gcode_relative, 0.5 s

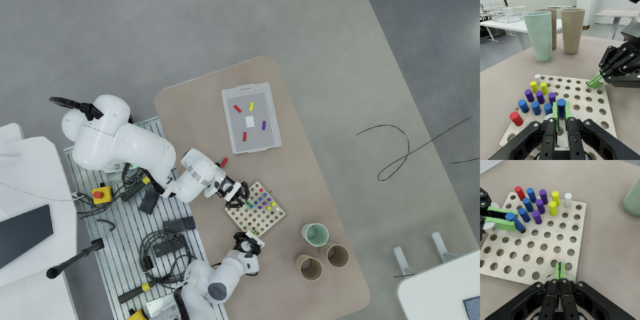R 421 -151 30, 55 34 -76, 53 -85 0, 0. L 446 -34 54, 50 -80 -35, -85 -53 1, 12. Camera 406 -19 1437, 5 13 -99, 94 -35 0

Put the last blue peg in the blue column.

T2 G91 G1 X-0.9 Y-0.3 Z-12.2 A0.0 B0.0 C0.0 S0.0
